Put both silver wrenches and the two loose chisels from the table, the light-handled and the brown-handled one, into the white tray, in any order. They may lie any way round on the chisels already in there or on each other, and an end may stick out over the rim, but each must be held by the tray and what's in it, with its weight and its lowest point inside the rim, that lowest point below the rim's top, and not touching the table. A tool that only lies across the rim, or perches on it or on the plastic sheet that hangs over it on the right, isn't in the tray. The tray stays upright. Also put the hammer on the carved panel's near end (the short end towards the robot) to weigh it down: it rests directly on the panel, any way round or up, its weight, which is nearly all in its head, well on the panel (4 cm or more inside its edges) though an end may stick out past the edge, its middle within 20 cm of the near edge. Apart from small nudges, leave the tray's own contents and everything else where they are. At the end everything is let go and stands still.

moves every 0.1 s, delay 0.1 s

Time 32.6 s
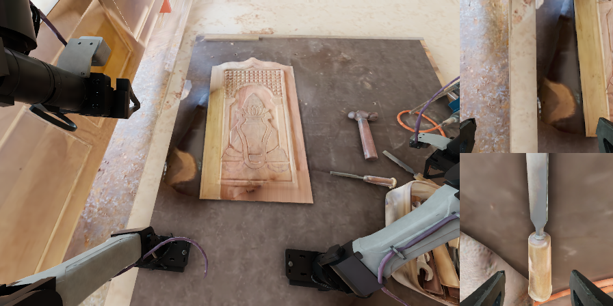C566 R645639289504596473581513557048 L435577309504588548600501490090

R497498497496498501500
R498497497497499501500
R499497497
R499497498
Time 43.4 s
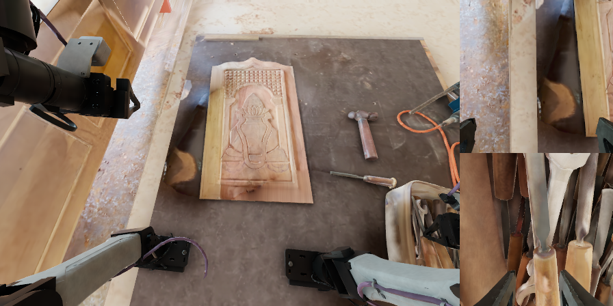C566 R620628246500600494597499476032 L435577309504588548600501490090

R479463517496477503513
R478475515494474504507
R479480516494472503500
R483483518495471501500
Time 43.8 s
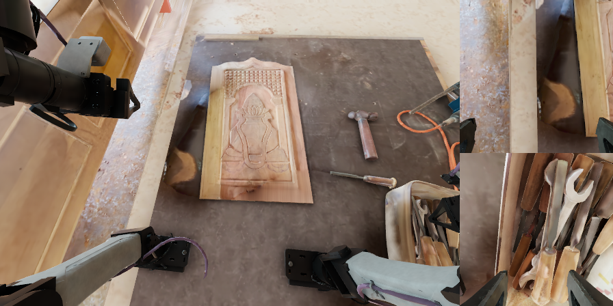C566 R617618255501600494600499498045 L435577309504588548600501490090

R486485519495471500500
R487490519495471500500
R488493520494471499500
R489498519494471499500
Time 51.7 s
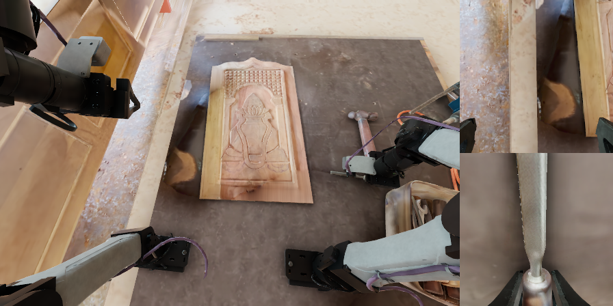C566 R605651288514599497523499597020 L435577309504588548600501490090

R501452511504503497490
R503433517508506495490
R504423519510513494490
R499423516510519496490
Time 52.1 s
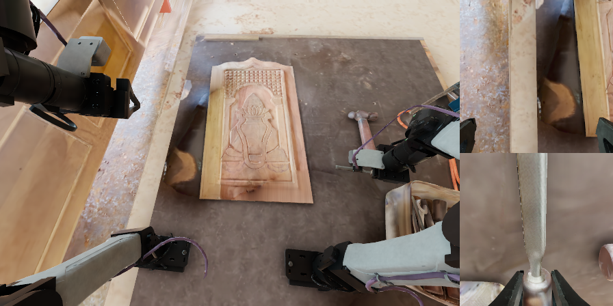C566 R607640291516599500527496596020 L435577309504588548600501490090

R497428509508523499490
R495430504508525500490
R497433496507525501490
R498434489508525500490
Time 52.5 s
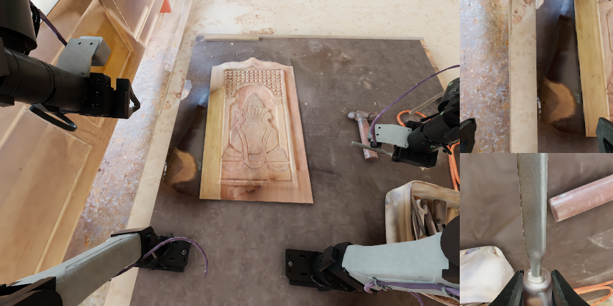C566 R609620296519598506545486588020 L435577309504588548600501490090

R501443477507524500490
R503451468506523500490
R506460460505522500490
R507465459505520499490
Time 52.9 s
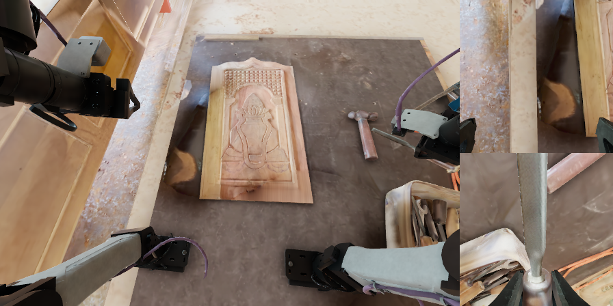C566 R611606290520598506563483576020 L435577309504588548600501490090

R507469460506519499490
R508471460506518498490
R508474461506518498490
R507477461505517499490
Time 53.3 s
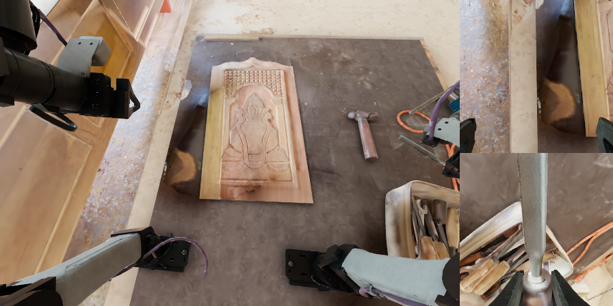C566 R615601278521598503575482563020 L435577309504588548600501490090

R507480462505517499490
R507481462504516499490
R507482462504516499490
R507482462504516499490
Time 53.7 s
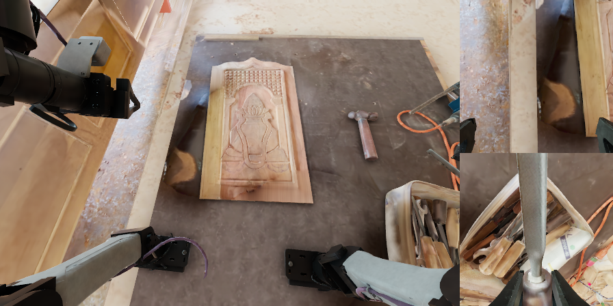C566 R620597263520598499587482546020 L435577309504588548600501490090

R508483463504516499490
R508484463504516499490
R508490467504515499490
R507497469504514499490
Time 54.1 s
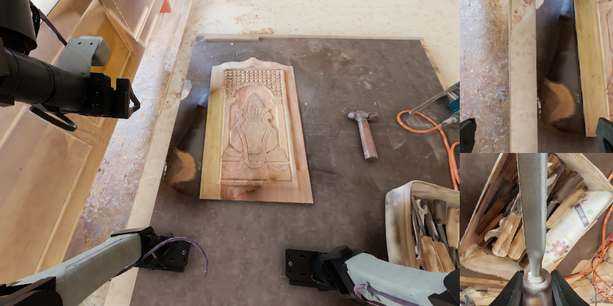C566 R624596249517598495595485527020 L435577309504588548600501490090

R506509478504513500490
R504520484504513501490
R504529492505514501490
R506533497505516500490
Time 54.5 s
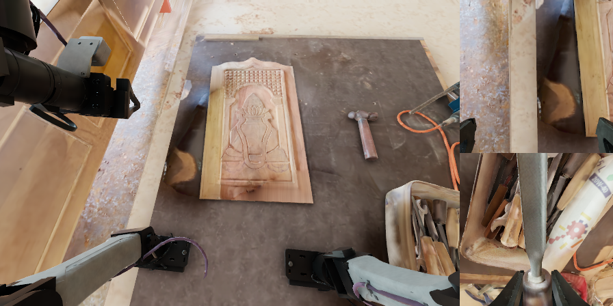C566 R624602239512599493599489513020 L435577309504588548600501490090

R508536501506517500490
R509537504506518500490
R510538505505519500490
R509536506505520500490
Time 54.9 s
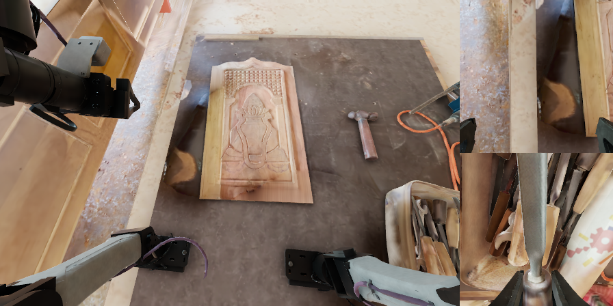C566 R624613237506600493600494500020 L435577309504588548600501490090

R509524506504516498490
R509520505504514498490
R509517505504512498490
R507518505503510499490
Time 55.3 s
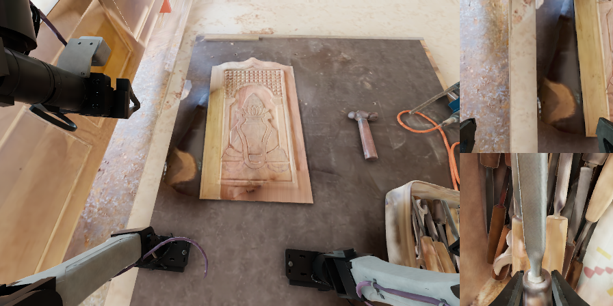C566 R624625238501600493599498484020 L435577309504588548600501490090

R505517505503508500490
R505513505503506499490
R505509505503505498490
R504508505503504499490
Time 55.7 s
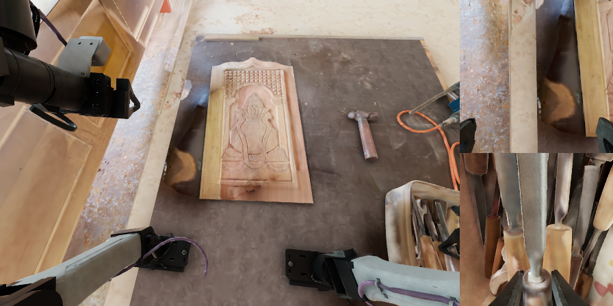C566 R625631238499600493598499478020 L435577309504588548600501490090

R503506505503504499490
R502507505503503500490
R501508505503503500490
R501508505503503501490
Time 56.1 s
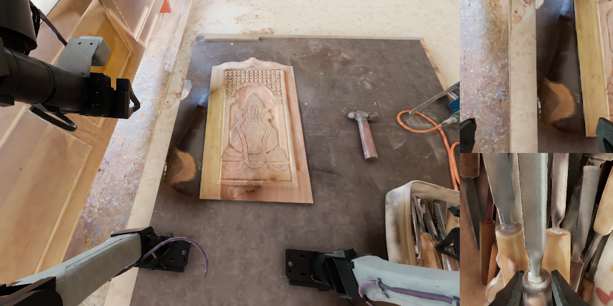C566 R625633238499600493597499476020 L435577309504588548600501490090

R501509505503503501490
R500508505503502501490
R499506506503502501490
R498505506504502501490
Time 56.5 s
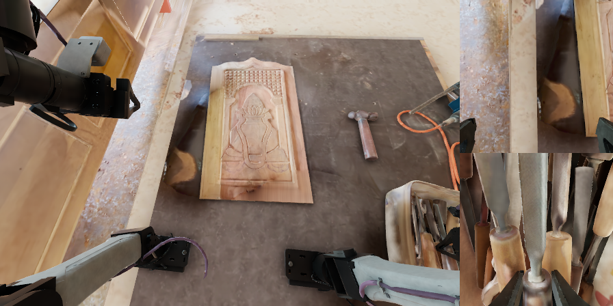C566 R626634237500600492597498476020 L435577309504588548600501490090

R498505506504502501490
R498505506504502501490
R498505506504502501490
R498504506503502501490
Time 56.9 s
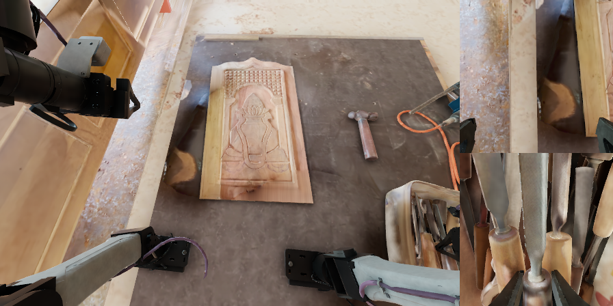C566 R626634237500600492597498475020 L435577309504588548600501490090

R498504506503502501490
R498504506503501502490
R497503505504501502514
R497502505503501502512
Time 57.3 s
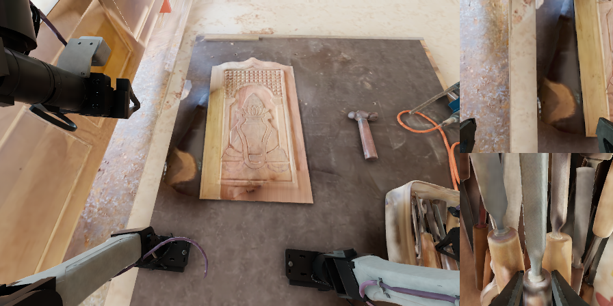C566 R626635237500600492597498475020 L435577309504588548600501490090

R497488509503501501510
R491475510502500504500
R490465519502500504500
R493457527
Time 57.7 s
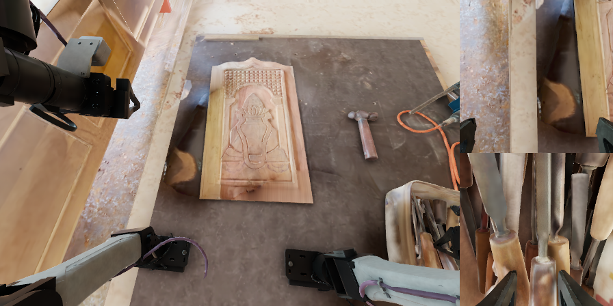C566 R626633239499600495596500473031 L435577309504588548600501490090

R494460535501499499500
R492464536500499499500
R491471537501499499500
R492474538
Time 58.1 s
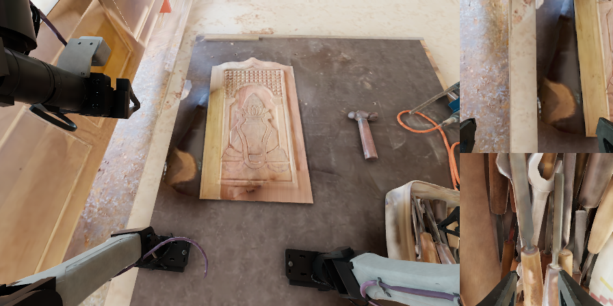C566 R625625251498600497597501476031 L435577309504588548600501490090

R494479539501499498524
R495484540501499498524
R496488540501499498513
R496489541502500498500
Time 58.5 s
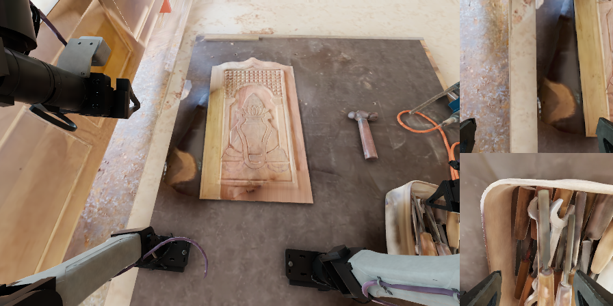C566 R623621264498600499598502479054 L435577309504588548600501490090

R497489542502500498500
R498490542502500497500
R498492542502499497500
R498493542503499497500
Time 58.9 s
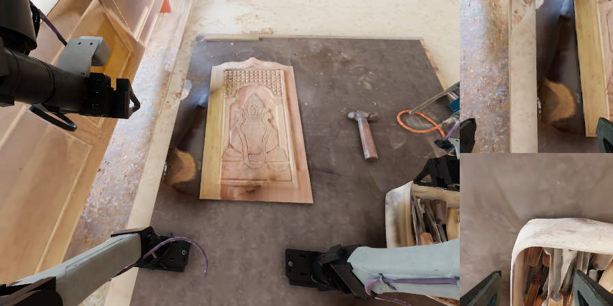C566 R620621277498600501598503481054 L435577309504588548600501490090

R499494543503499496500
R500494545503499496500
R501495546504499495500
R502496547504499495500
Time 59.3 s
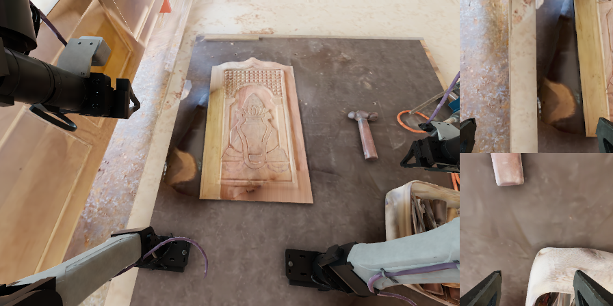C566 R618623290497600502599503484054 L435577309504588548600501490090

R502497546505499495500
R502498547505499495500
R502499546505498495500
R501500547505498495500
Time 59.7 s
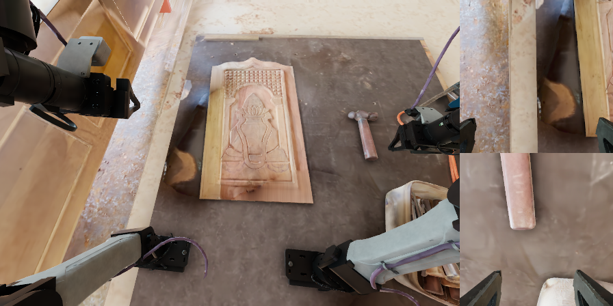C566 R617626304497600505599503486054 L435577309504588548600501490090

R501501547505498496500
R501502547505498496500
R501503546505498496500
R501504544505498495500
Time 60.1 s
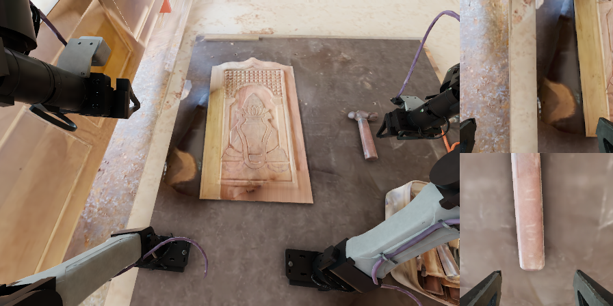C566 R615630315497600506599503488054 L435577309504588548600501490090

R501500533505499496500
R502499529504499496500
R503499526504499496500
R504499526504499495500
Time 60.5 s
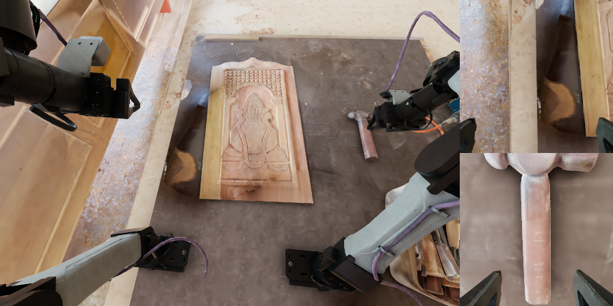C566 R614634326497600509599503490054 L435577309504588548600501490090

R501501523503499496500
R501500520503499496500
R503498519504499496500
R503496517504499496500
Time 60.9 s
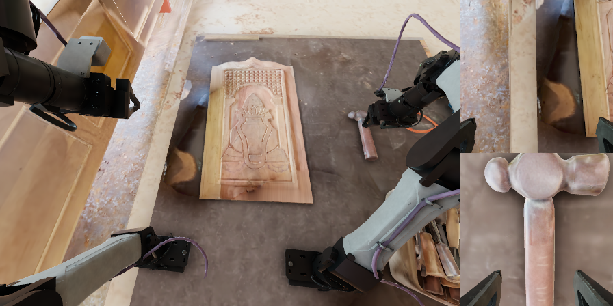C566 R613638330497600509599504490054 L435577309504588548600501490090

R504496516504499495500
R504497515503499495500
R503498514503499495500
R504498512503499496500
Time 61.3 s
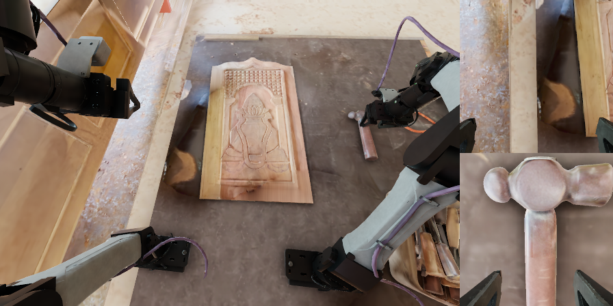C566 R613640332497600509599504490054 L435577309504588548600501490090

R504495511503499496500
R504493510503499496500
R504492509502499496500
R503492509502499496500
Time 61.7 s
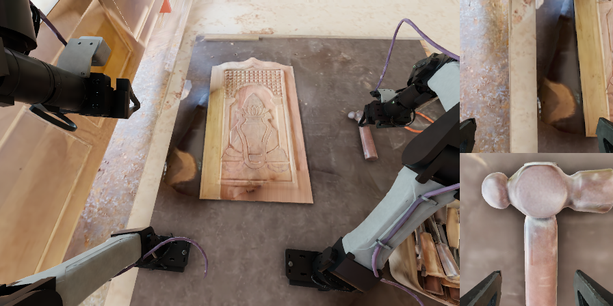C566 R613641332498599510599503490054 L435577309504588548600501490090

R503492508502499496500
R503491508502499496500
R503491507502499496500
R504493505502499496500
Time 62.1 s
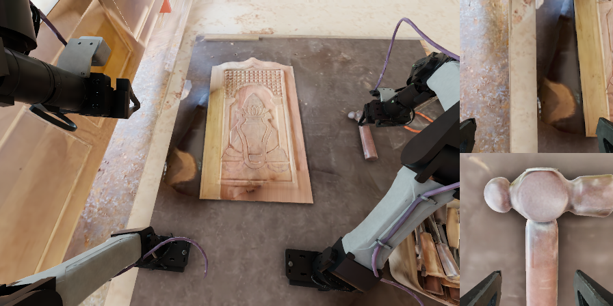C566 R613641334498599511600503491054 L435577309504588548600501490090

R503496502
R503497500
R502497499
R501497499
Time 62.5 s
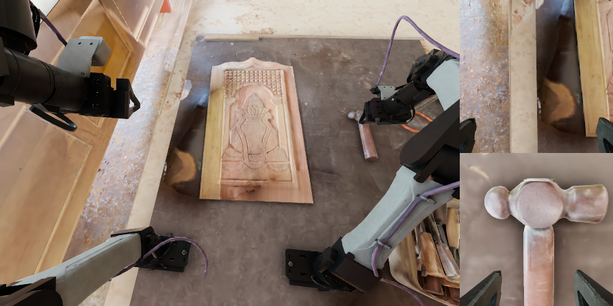C566 R614640335500599512600501491054 L435577309504588548600501490090

R501497499
R500497499
R500497499
R499497499
R499498499
R500497499
R500496500
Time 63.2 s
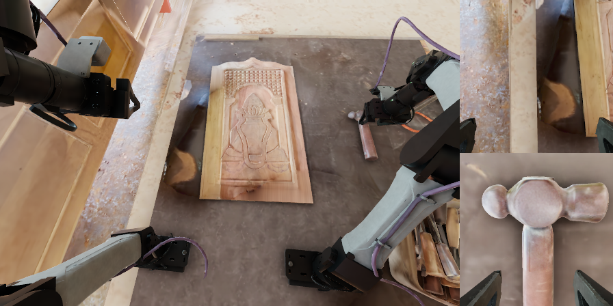C566 R614641335501599511600500491054 L435577309504588548600501490090

R501495501
R501495501
R501496501
R500498501
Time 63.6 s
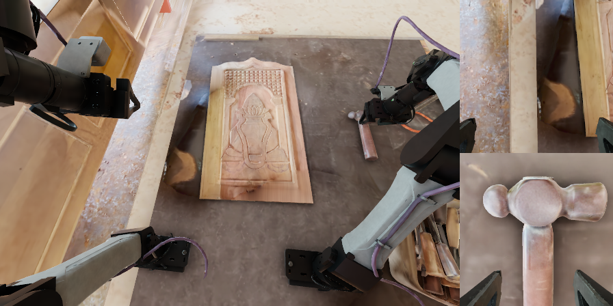C566 R614640334501599512600500491054 L435577309504588548600501490090

hold
hold
R500507499
R500515499500500501500
R500522498
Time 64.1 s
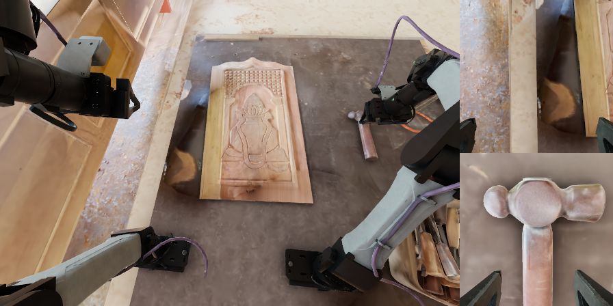C566 R614640334501599512600500492054 L435577309504588548600501490090

R501523498
R501521499
R501520499
R501518500
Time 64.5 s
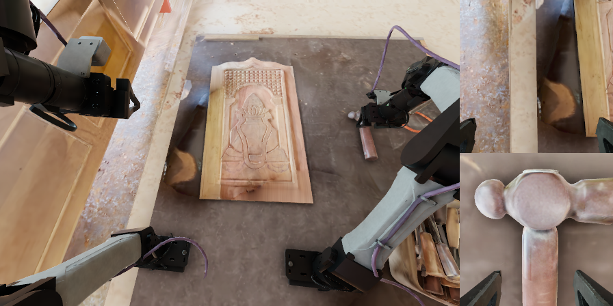C566 R614645334501599512600500492054 L435577309504588548600501490090

R500519499
R499518499
R499518497
R499519496
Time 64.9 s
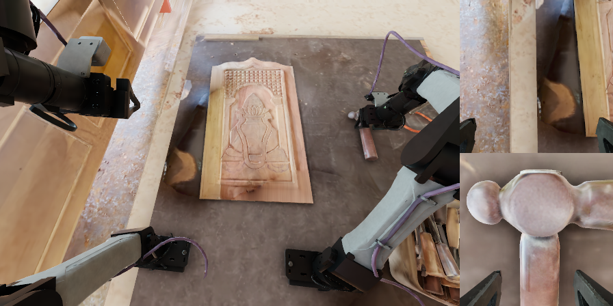C566 R614647334502599513600499492054 L435577309504588548600501490090

R499519496
R499515497
R499512499
R499511499
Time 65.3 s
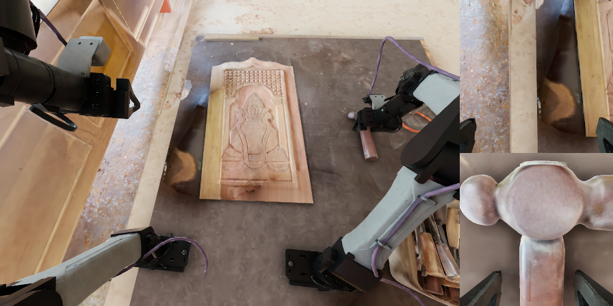C566 R613650334502599513600499492054 L435577309504588548600501490090

R499511498
R499511497
R499511497498501502500
R498511497498501502500
R497510497498501502500
R497510497498501502500
R498510497
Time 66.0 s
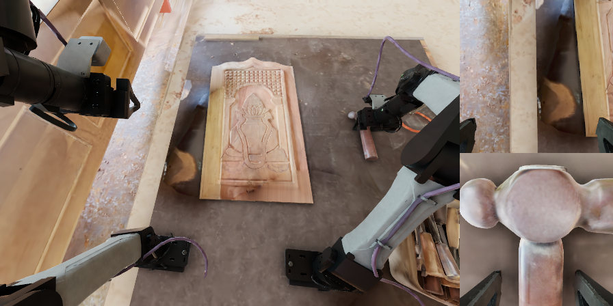C566 R614650334502599513600499492054 L435577309504588548600501490090

R499508498
R499505499
R499505499
R499505499
R499505499499500501470
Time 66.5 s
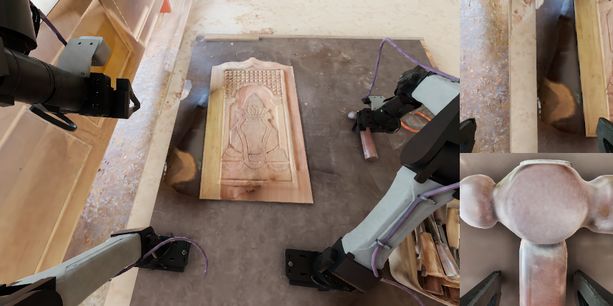C566 R613651333501599513600500492054 L435577309504588548600501490090

R499505499499500501470
R499505498499500501484
R499505498499500501495
R498505498499500501495
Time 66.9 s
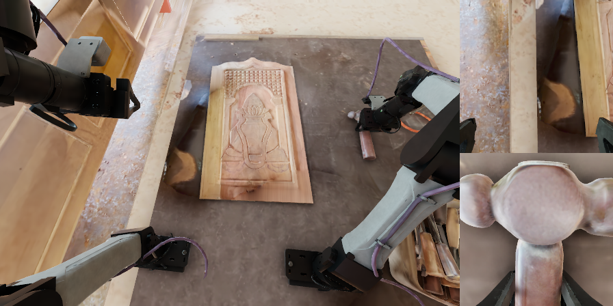C566 R613651334501599513600500492030 L435577309504588548600501490090

R498505498499500501495
R498487498499500501470
R499470499
R492454498
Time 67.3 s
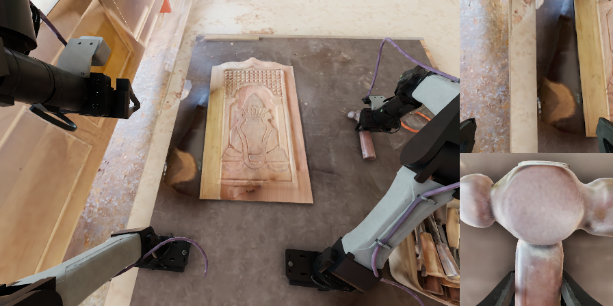C566 R613651334501599513600500492030 L435577309504588548600501490090

R486439495500499500490
R478434494503498499490
R471429496506496497490
R476432502509496495490
